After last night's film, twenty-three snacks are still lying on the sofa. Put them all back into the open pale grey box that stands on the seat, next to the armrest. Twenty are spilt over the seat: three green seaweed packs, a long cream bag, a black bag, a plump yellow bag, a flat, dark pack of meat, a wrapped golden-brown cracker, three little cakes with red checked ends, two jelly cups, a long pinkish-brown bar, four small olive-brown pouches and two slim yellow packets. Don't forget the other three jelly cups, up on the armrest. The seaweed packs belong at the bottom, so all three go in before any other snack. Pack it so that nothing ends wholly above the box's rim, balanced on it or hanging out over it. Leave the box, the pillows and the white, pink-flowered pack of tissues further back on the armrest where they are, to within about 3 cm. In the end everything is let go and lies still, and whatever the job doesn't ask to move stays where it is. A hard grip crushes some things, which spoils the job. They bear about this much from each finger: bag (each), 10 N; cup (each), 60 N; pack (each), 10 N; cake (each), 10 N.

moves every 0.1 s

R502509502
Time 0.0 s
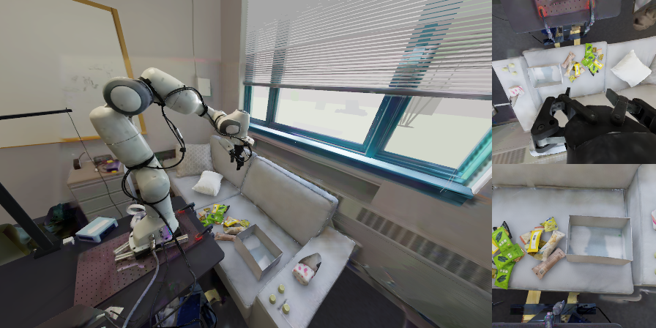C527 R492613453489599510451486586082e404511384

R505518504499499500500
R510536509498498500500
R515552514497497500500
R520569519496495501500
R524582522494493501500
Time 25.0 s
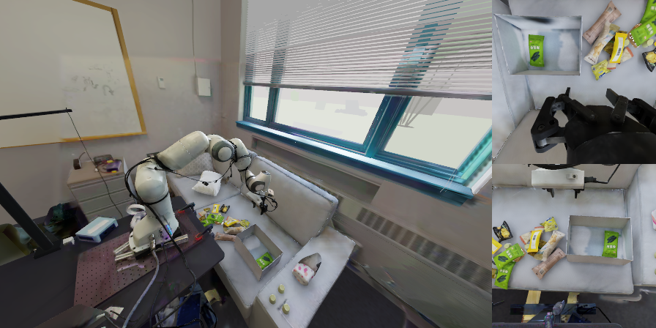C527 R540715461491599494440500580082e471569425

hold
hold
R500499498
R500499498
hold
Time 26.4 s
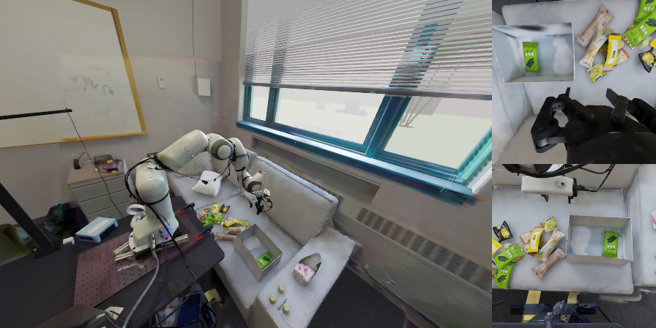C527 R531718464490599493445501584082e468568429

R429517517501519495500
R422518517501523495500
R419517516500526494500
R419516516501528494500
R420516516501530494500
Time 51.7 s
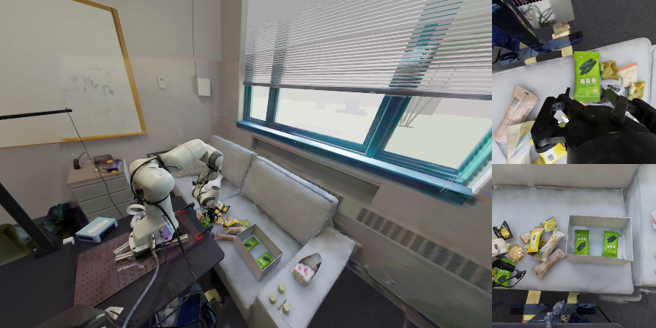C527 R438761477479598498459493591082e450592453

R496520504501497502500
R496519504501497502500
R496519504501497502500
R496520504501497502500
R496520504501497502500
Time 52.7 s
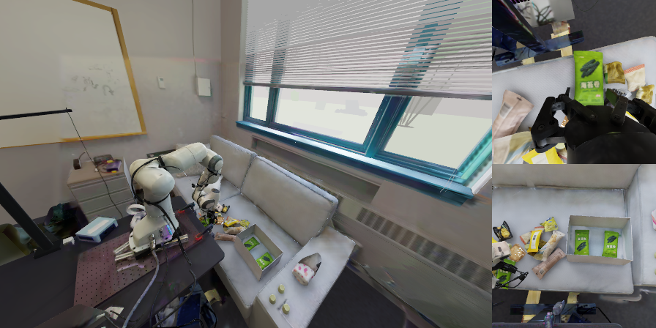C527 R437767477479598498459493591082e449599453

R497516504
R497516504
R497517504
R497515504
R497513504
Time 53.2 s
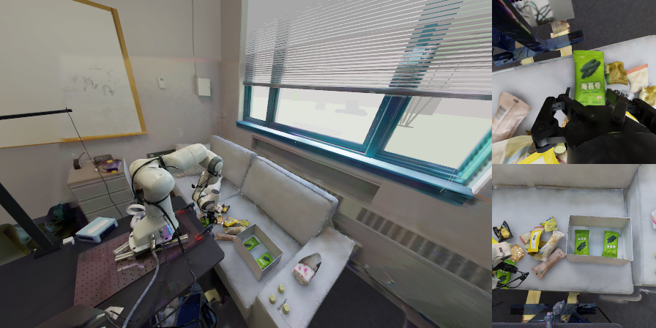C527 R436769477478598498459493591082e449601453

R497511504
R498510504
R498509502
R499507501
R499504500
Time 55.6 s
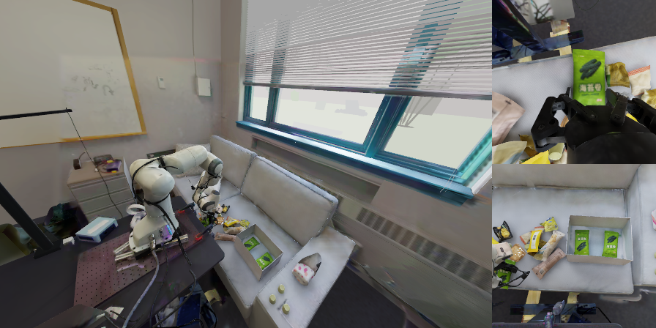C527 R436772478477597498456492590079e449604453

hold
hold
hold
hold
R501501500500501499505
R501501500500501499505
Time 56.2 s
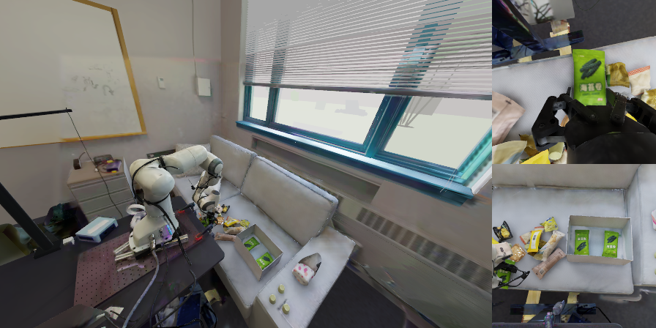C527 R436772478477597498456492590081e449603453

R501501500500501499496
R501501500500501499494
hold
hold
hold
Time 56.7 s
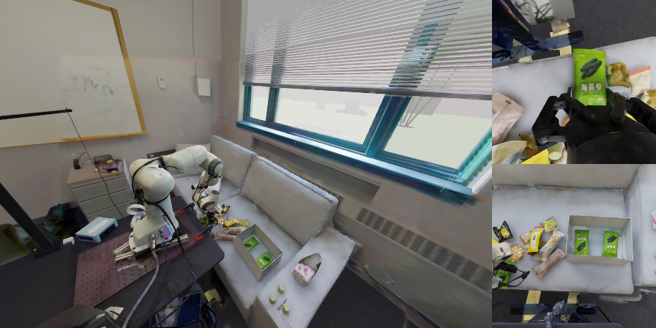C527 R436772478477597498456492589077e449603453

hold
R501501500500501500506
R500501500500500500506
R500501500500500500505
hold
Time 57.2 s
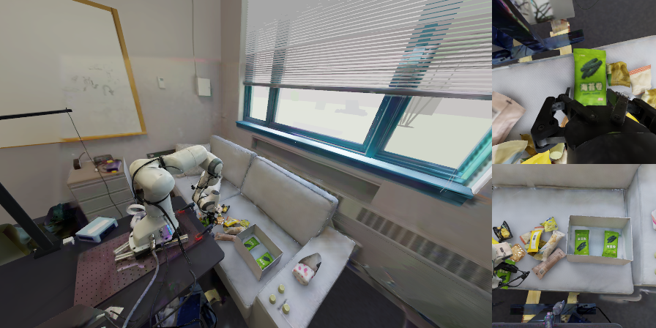C527 R436772478478598498457492590082e449603453

R500500500500500500494
R500501500500500500494
R499501500500500500495
hold
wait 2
R500500500500500500505
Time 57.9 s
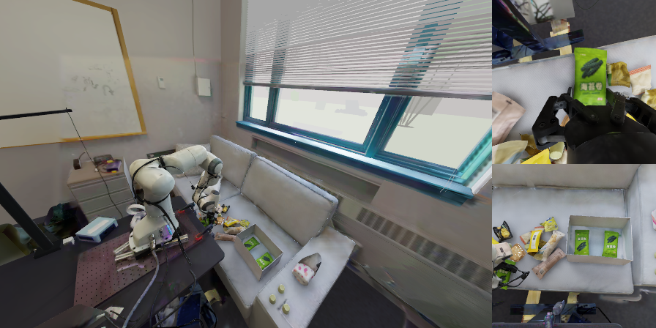C527 R436772478478598498457492590077e449603453

R500500500500500500505
hold
R500501500500500500495
R500501500500500500495
hold
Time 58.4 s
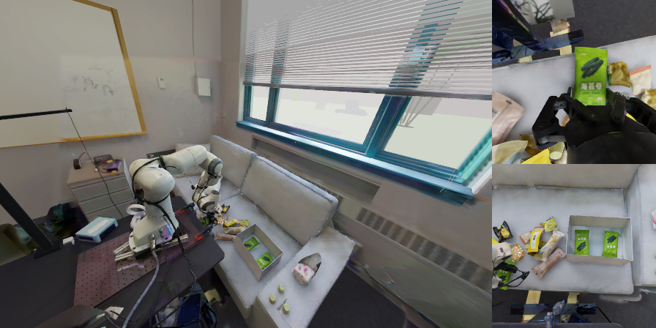C527 R436772478478598498457492590076e449603453

hold
hold
R500501500500500500505
R500501500500500500505
R500500501500500500496
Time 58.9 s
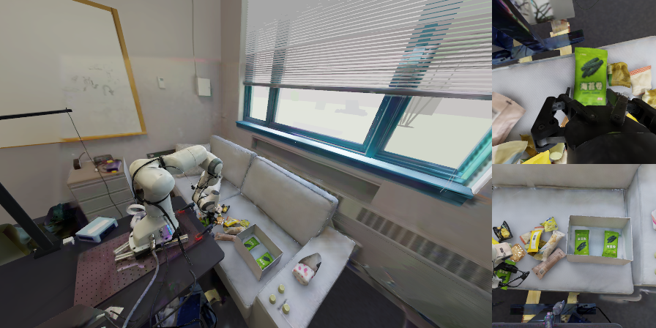C527 R436772478478598498457492590080e449604453

R501500501500500500495
hold
hold
hold
hold
R501500501500500500505
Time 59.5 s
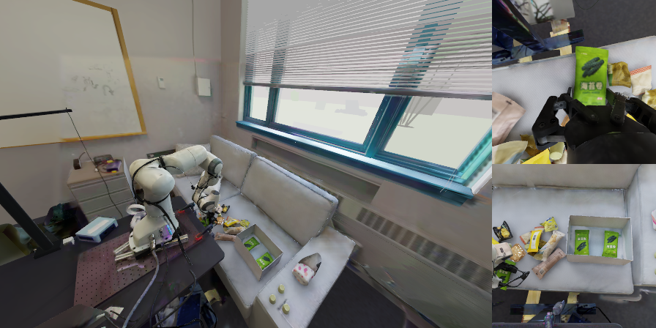C527 R436772478478598498457492590077e449604453

R500500501500500500505
R500500500500500500496
R500500500500500500494
hold
hold
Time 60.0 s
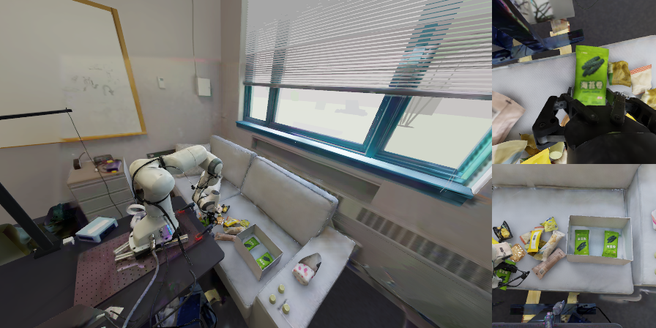C527 R436772478478598498457492590076e449604453

hold
hold
R499500500500500500506
R499500500500500500506
R499500500500500500496
R500500499500500500494
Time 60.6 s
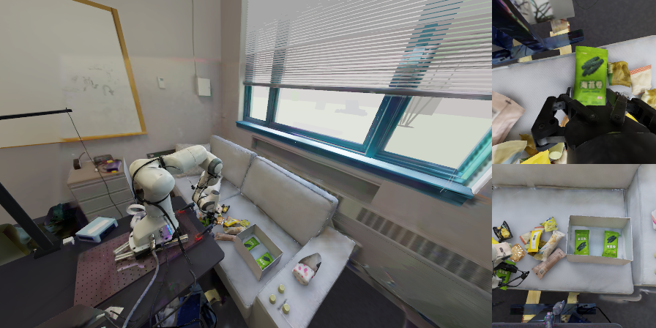C527 R436772478478598498457492590077e449604453

hold
hold
hold
hold
R500500499500500500506
R500500499500500500506
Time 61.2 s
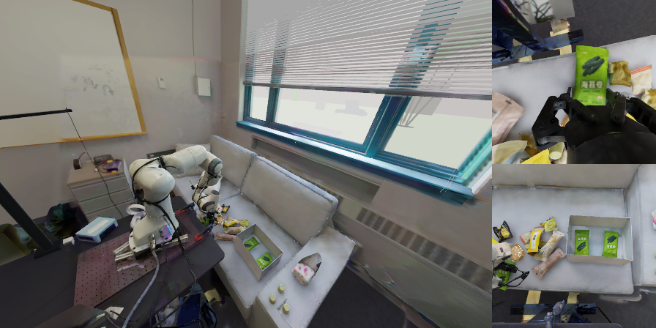C527 R436772478478598498457492590080e449604453

R500500500500500500496
R500500500500500501493
hold
hold
hold
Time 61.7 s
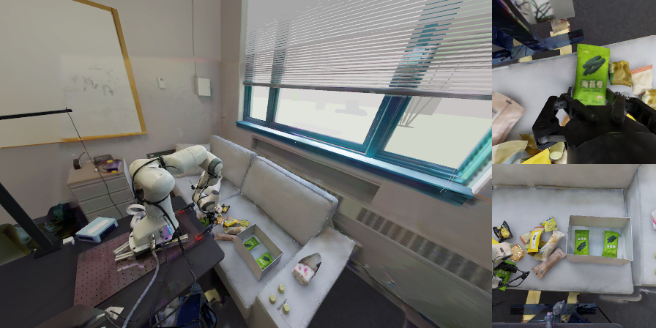C527 R436772478478598498457492590076e449604453

hold
R499500500500500501507
R499500500500500501507
R499500500500500501505
hold
R498500501500500501493
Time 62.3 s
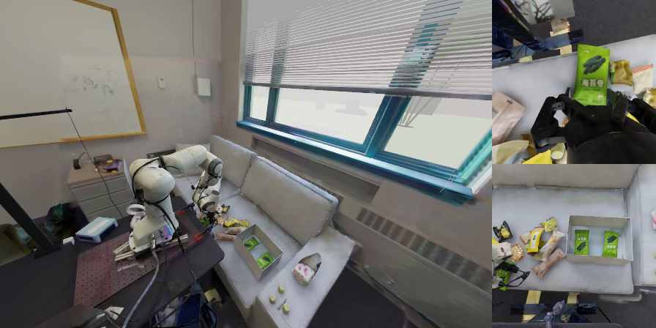C527 R436772478478598498457492590082e449604453

R498500501500499501493
R498500501500499500493
R499500501
hold
hold
R500500501500499500507
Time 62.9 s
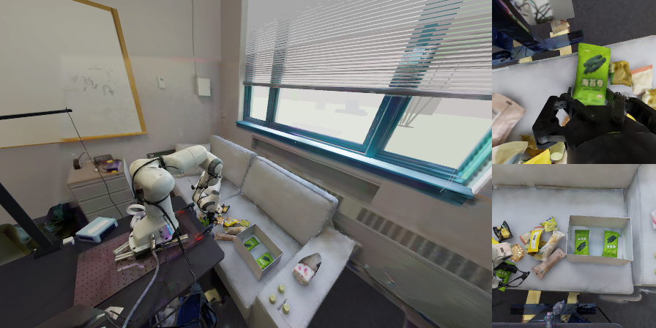C527 R436772478478597498457492590076e449604453

R500500501500499500507
R500500501500499500505
hold
R500500500500500500493
R500500500500500500493
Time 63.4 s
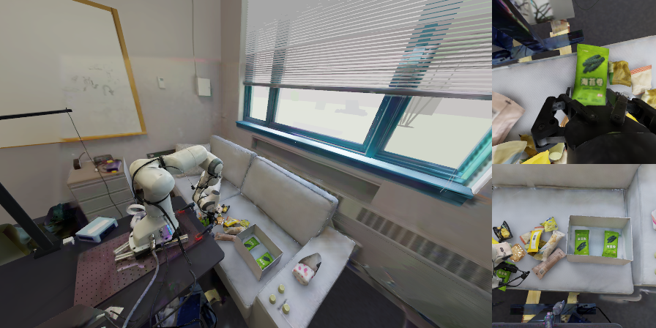C527 R436772478477597498457492590078e449604453

R500500500500500500494
hold
hold
hold
R500500500500500500507
R500500500500500500507
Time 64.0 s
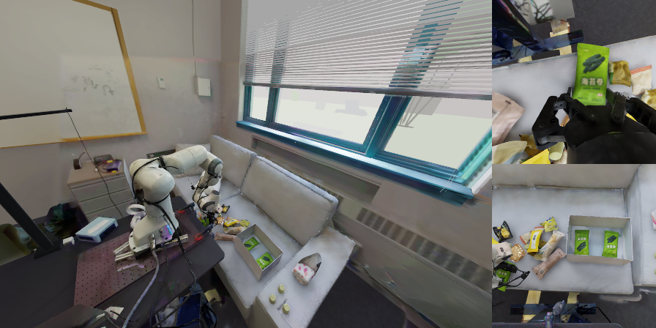C527 R436772478477597498457492590080e449604453

R500500500500500500496
R500500500500500500493
R500500500500500500495
hold
hold
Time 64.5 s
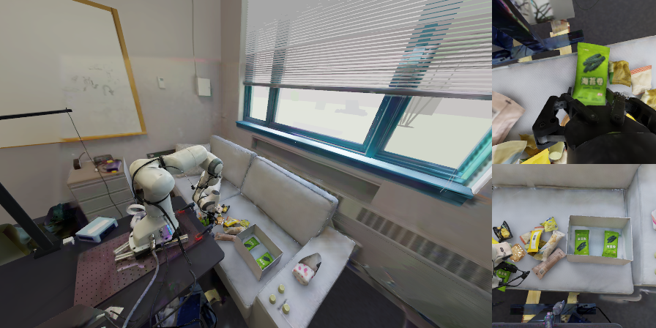C527 R436772478477597498457492590075e449604453

hold
R500500500500500500508
R500500500500500500508
R500500500500500500496
R500500500500500500492
R500500500500500500494
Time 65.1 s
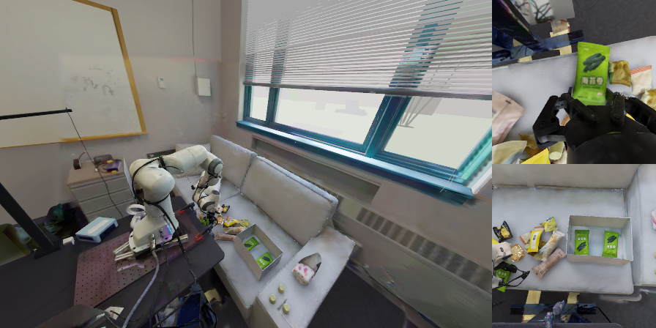C527 R436772478477597498456492590074e449604453

hold
hold
hold
R500500500500500500508
R500500500500500500508
R500500500500500500496
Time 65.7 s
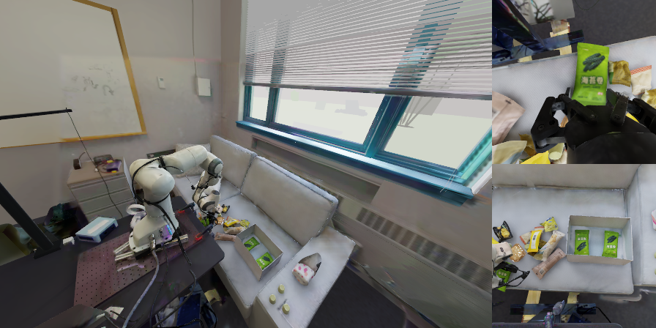C527 R436772478477597498456492590081e449604453

R500500500500500500492
R500500500500500500494
hold
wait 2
R502493501
R503486502
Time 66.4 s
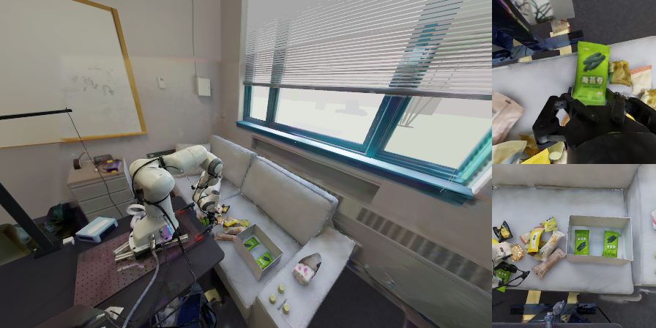C527 R436772478477597498456492590075e449603453

R506473503
R508459504
R511442504
R512428503
R520415497498499500500
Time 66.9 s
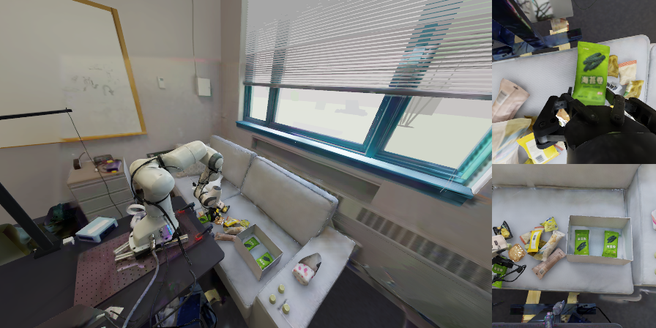C527 R440761483479598499455491589075e450592452

R526407492
R540409479497498500500
R552415468497497499500
R564433454497496499500
R570449446497496499500
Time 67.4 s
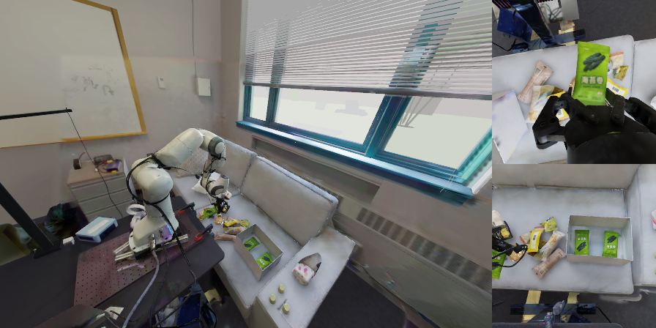C527 R458735479480598497453493588075e454568445

R572467442497495499500
R572480442498495499500
R571488444498495499500
R571492447499495499500
R573493451499494499500
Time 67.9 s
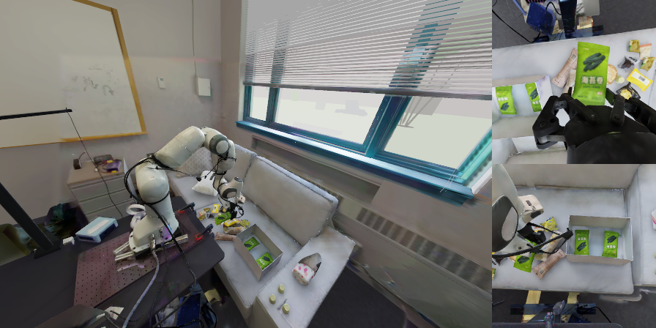C527 R486730457482598494449496586075e464562431

R575494453499494499500
R576495454499494499500
R576498454499495499500
R577501454499495499500
R577503455499495499500
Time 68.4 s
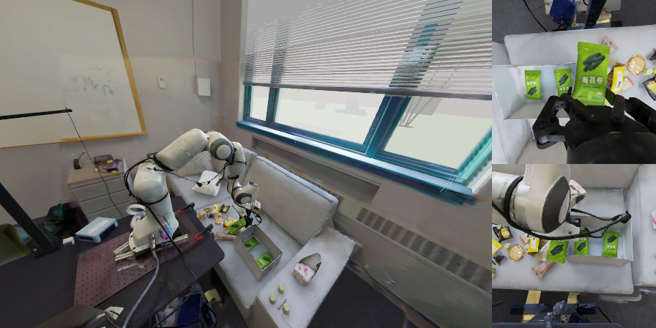C527 R514727438484598491444499583075e472564419

R578505455499495499500
R579505456499495499500
R574517460500496499500
R568528464500496499500
R548548476
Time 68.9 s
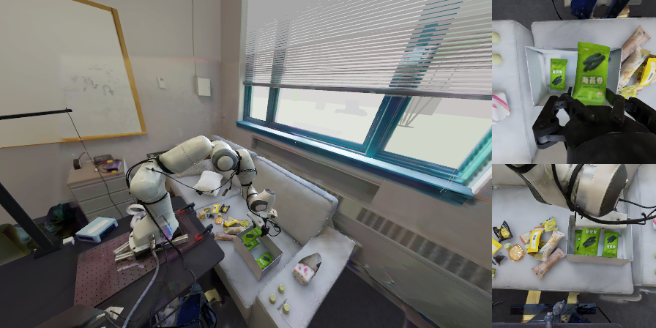C527 R540730421486598490441500580075e479574409

R531564487
R517570497
R510569503
R509560504
R511551504
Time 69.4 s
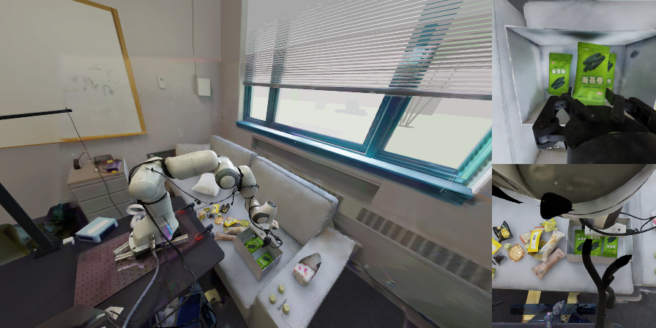C527 R543750418485598489440499580075e482595407

R512541504
R512534504
R510526503
R509520503
R508512503
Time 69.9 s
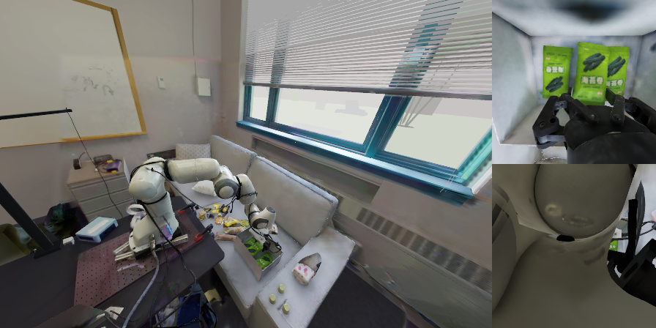C527 R544763419486598489440500580075e480608407

R507506503
R507502502
R506500502
R505500502
R504500502
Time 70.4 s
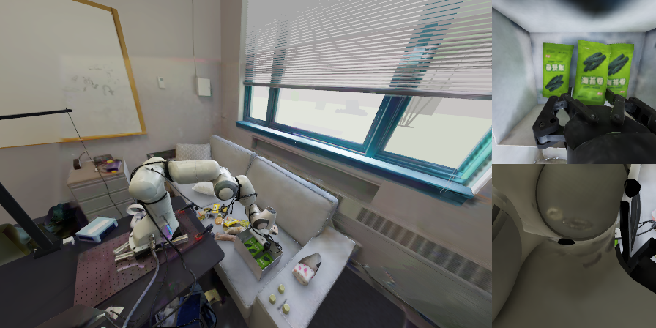C527 R545764419486598489439500579075e480611407

R503500501
hold
hold
hold
hold
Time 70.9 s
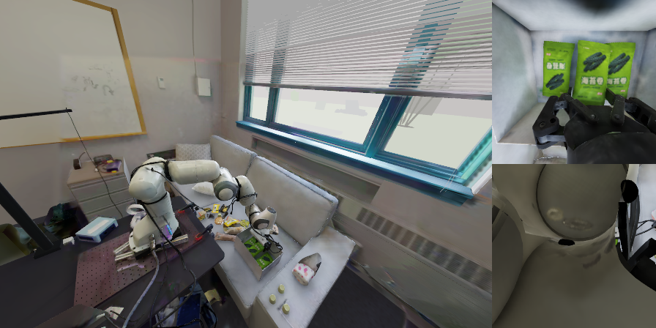C527 R546764419487599489439500579075e480611407

hold
hold
hold
hold
R499500500499500500508
